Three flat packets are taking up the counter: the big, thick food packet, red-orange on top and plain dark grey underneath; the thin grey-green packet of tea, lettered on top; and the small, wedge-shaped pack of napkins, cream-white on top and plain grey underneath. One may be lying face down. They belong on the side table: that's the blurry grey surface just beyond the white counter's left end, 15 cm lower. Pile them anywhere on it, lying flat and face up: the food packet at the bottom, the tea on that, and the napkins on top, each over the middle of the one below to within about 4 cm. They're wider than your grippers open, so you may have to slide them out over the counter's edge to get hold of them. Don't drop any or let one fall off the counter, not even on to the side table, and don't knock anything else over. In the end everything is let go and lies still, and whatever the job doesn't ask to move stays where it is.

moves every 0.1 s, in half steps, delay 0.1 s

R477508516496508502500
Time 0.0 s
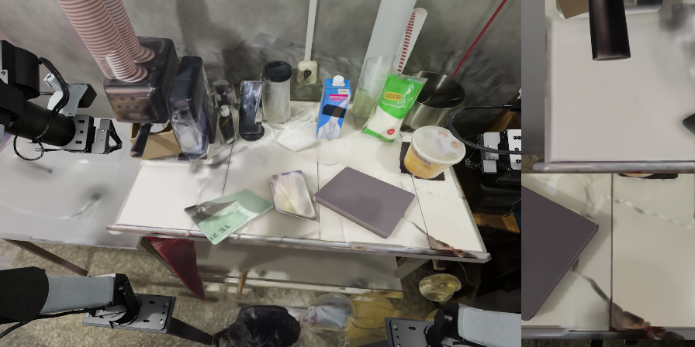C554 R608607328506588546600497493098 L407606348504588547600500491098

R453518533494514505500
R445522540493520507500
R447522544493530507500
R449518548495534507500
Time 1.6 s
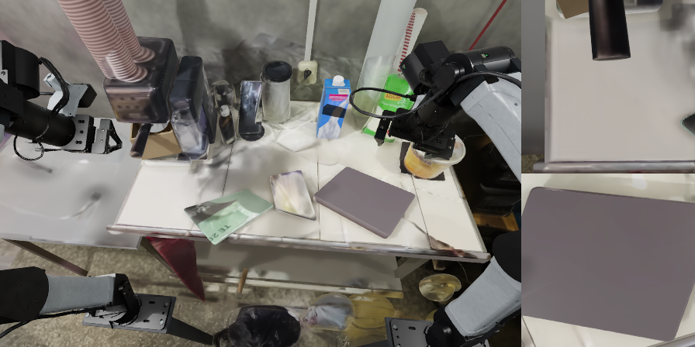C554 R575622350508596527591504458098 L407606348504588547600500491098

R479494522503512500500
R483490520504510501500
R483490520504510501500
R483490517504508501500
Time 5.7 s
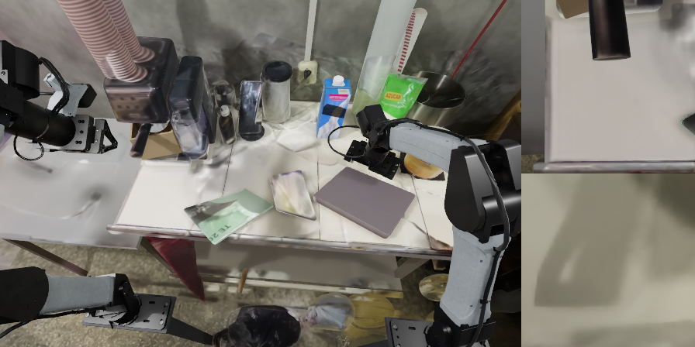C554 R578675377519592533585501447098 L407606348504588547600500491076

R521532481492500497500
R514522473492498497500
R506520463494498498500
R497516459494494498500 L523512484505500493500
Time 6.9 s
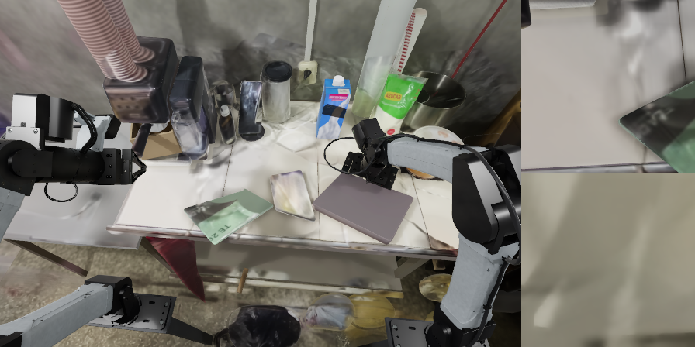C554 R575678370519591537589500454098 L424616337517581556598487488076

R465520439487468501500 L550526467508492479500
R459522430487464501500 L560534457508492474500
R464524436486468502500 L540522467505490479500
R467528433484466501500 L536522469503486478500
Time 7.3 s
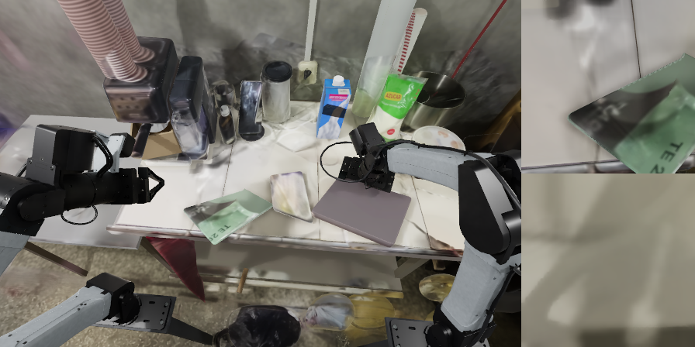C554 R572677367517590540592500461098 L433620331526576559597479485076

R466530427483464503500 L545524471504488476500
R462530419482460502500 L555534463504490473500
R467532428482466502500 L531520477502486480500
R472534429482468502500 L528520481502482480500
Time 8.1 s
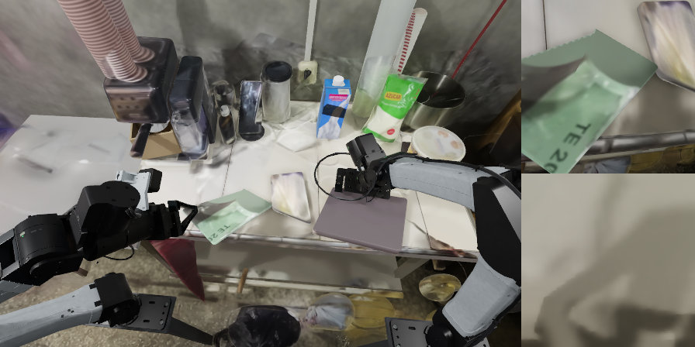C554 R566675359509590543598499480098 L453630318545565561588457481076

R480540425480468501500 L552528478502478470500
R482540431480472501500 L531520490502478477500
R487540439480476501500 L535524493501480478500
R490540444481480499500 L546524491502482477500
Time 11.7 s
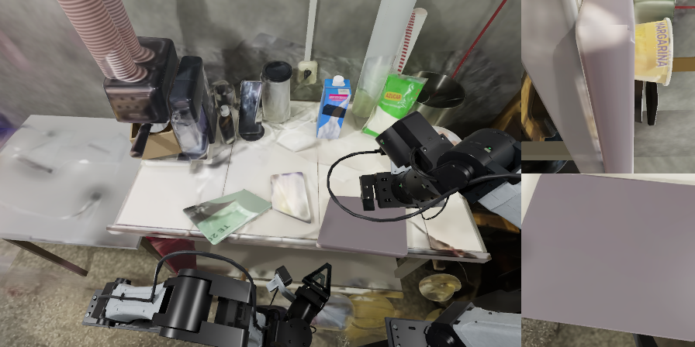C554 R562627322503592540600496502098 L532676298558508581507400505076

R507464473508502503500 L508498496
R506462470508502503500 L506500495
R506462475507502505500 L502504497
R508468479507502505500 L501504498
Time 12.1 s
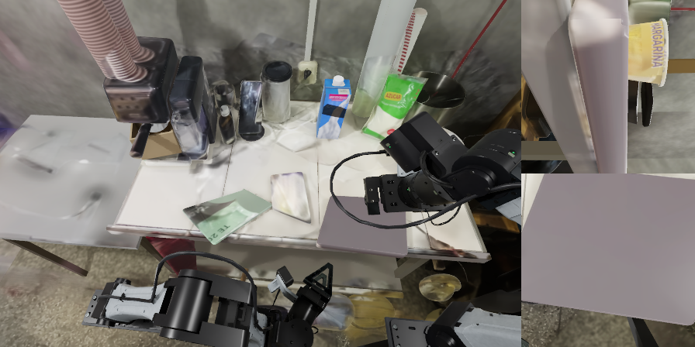C554 R562623318503591541600496502098 L533675298558507581505400505076

R507474483505502503500
R505476482505502503500
R505476482505502503500
R508476481505502503500
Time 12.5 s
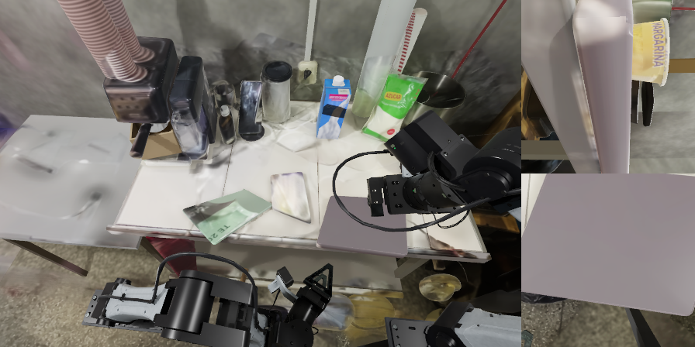C554 R561620316502591542600496502098 L533675298558507581505400505076

R509476484505502503500
R508480489505502503500
R507486490
R509490491
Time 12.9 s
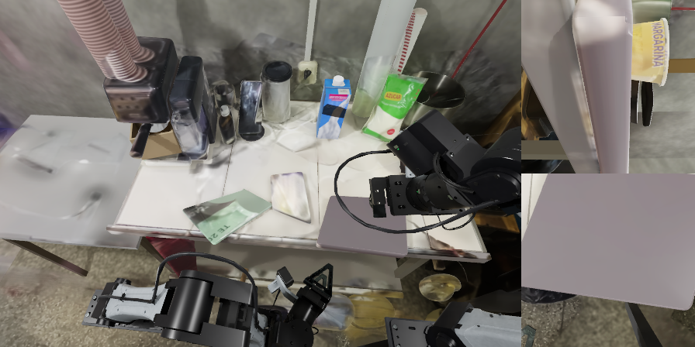C554 R561618315502591542600497502098 L533675298558507581505400505076

R507490493
R507490493
R507490493
R507492493
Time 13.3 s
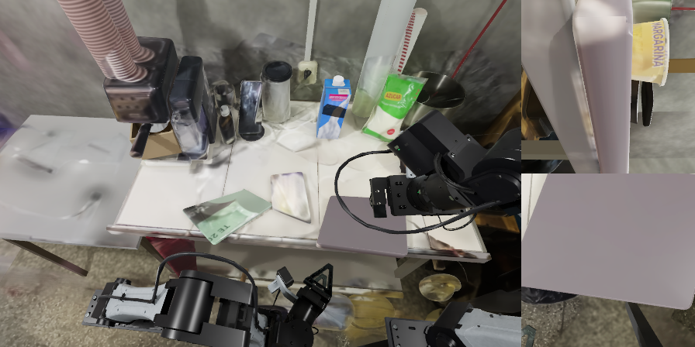C554 R562618314502590543600497501098 L533675298558507581505400505076

R503496495
hold
hold
hold
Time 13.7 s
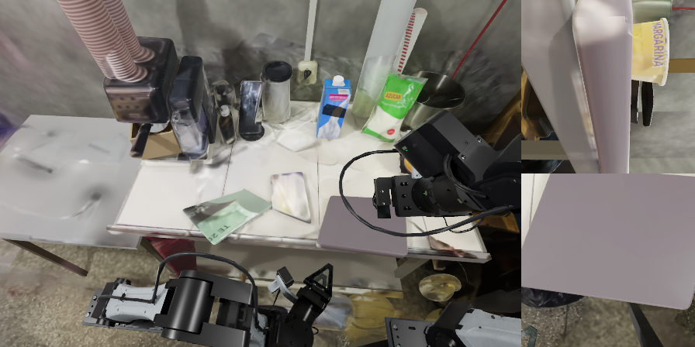C554 R562616314501590544600498501098 L533675298558507581505400505076

R502524521
R504544542498502499500
R505566555494502498500
R509580557489500495500
R506586558486498495500
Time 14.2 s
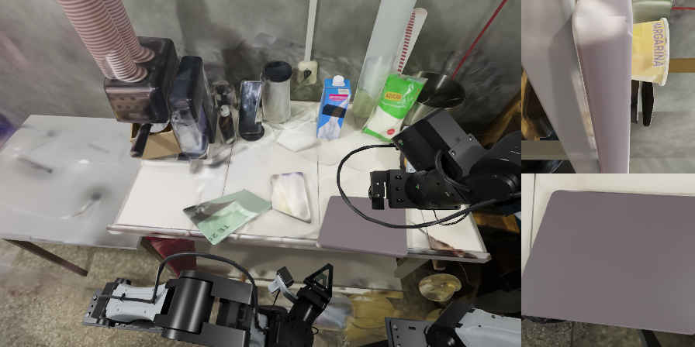C554 R563621321501588547600500497098 L533675298558507581505400505076

R505586555485496497500
R506586553485496497500
R506586553486496500500
R506588553486496500500
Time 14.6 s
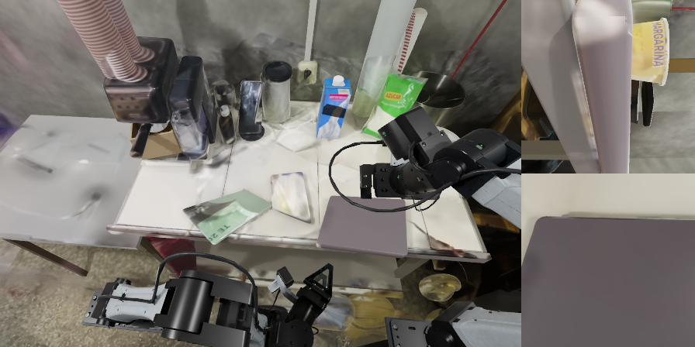C554 R563631331503589545600499495098 L533675298558507581505400505076

R508588552486496500500
R508590552486496500500
R508590552486498500500
R509590550486498500500
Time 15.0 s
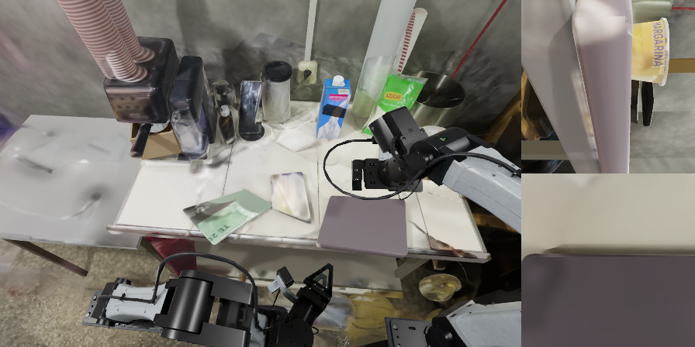C554 R564640341504590543600499494098 L533675298558507581505400505076

R510590549487498501500
R511590547487498501500
R510598539487498501500
R509604533487498501500
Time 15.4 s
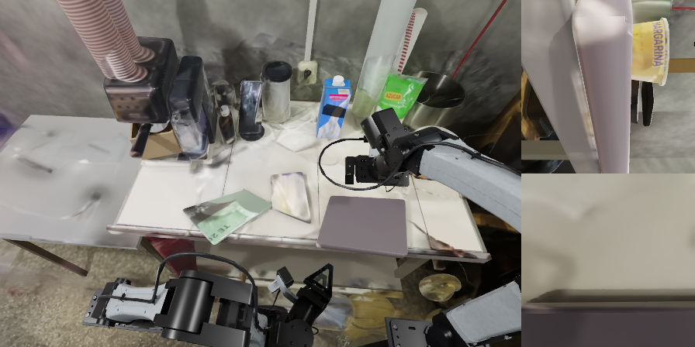C554 R565652352504591541600499492098 L533675298558507581505400505076

R509598521487498501500
R510598507487498501500
R510598500489496502500
R509592491489496502500
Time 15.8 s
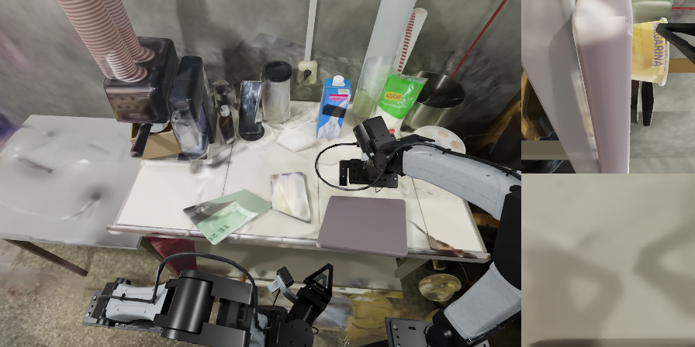C554 R565664358505591541600499491098 L533675298558507581505400505076

R510588485487496501500
R510580485490496500500
R510576485490498500500
R512560484490498500500
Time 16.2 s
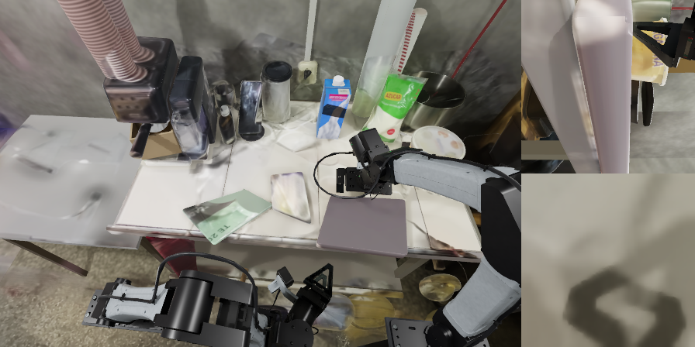C554 R565674358504591540600499491098 L533675298558507581505400505076

R512544484490498500500
R508532474492496501500
R506530460492496501500
R504526449492494501500
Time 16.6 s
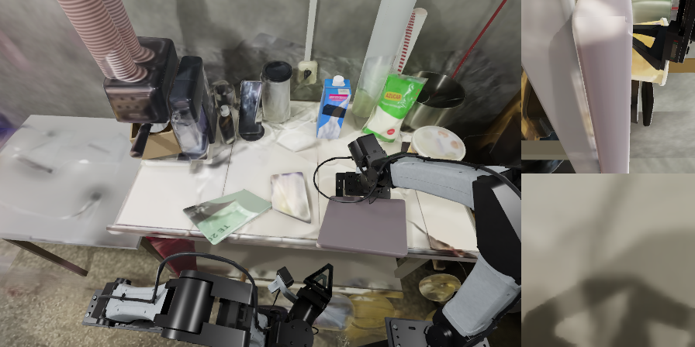C554 R565678357505592539600499491098 L533675298558507581505400505076

R504516446493494503500
R501518442493494503500
R498520444492494501500
R495522448492492501500
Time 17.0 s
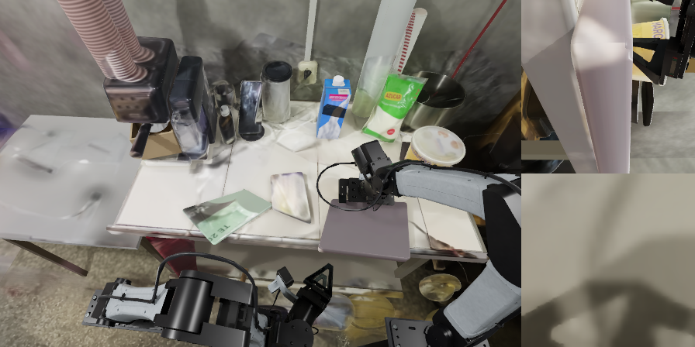C554 R566677352504592539600499492098 L533675298558507581505400505076

R497524456492494501500
R498526457490494500500
R498528457490494500500
R498528454490494500500
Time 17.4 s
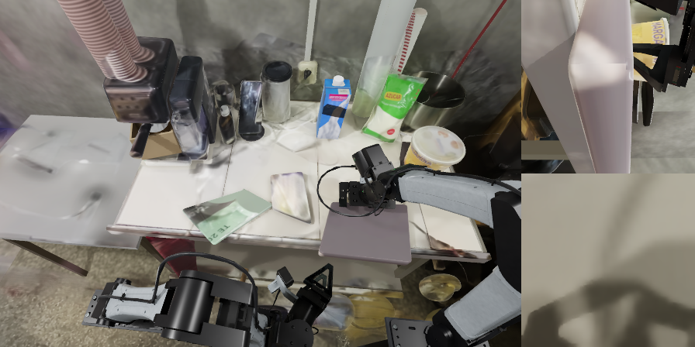C554 R566677349504591540600499493098 L533675298558507581505400505076

R497528452490494500500
R499530453490496500500
R500530458488496499500
R499532463487496501500
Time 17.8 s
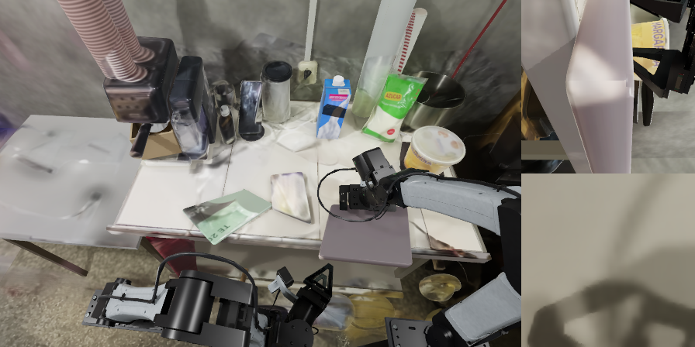C554 R565676347503591541600499494098 L533675298558507581505400505076

R500532466487496501500
R500532466487496501500
R500532466487496501500
R500532466487496501500
R501530467487496501500
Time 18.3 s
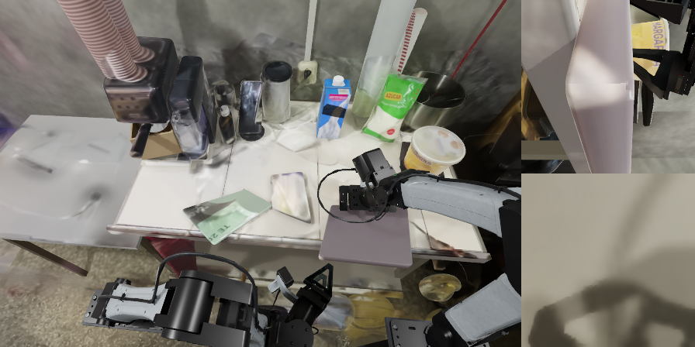C554 R565676347503591542600499494098 L533675298558507581505400505076

R501530471488498499500
R502530472488498499500
R502530472488498499500
R502530472487498501500
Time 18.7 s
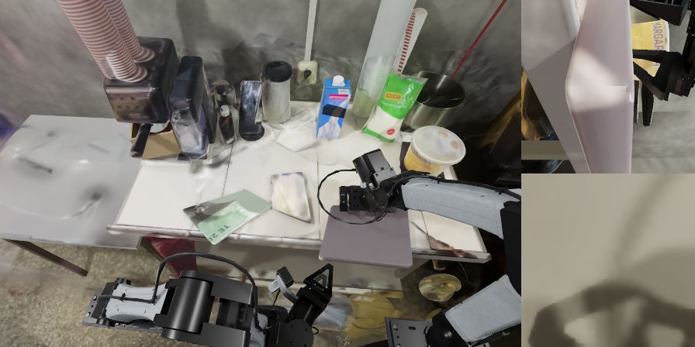C554 R565676347503591542600499494098 L533675298558507581505400505076

R503516492487498501500
R505500513487496501500
R506474523488496499500
R504450537494496501500
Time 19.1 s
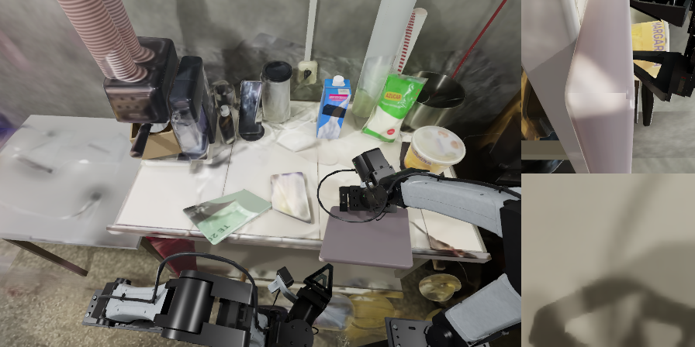C554 R565676346504593538600498494098 L533675298558507581505400505076

R501422537
R500404539509498504500
R501396533511500505500
R501386520515500506500
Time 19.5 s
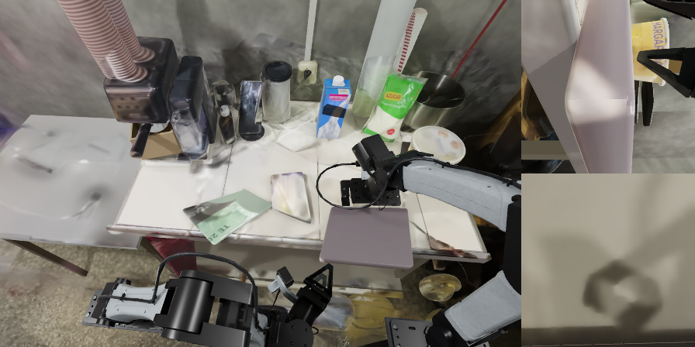C554 R565669345505595530600496496098 L533675298558507581505400505076

R500380510518500505500
R500384500520500507500
R499388492521500505500 L515500503500492500500
R497392483519500504500 L530500506500484500500
